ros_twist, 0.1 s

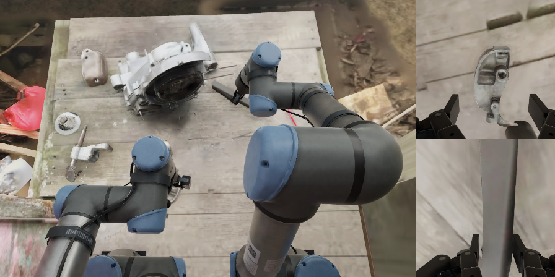R 599 -106 19, 11 17 -98, -85 52 0, 38. L 259 119 99, 0 0 -100, 20 98 0, 77. Camera 72 1 979, 35 0 -94, 0 -100 0

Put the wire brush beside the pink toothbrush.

right_twist: {linear: {x: 0.000, y: 0.000, z: 0.000}, angular: {x: 0.00, y: 0.00, z: 0.00}}
right_gripper: {position: 0.000}
left_twist: {linear: {x: -0.003, y: 0.001, z: -0.113}, angular: {x: 0.00, y: 0.00, z: 0.00}}
left_gripper: {position: 0.076}
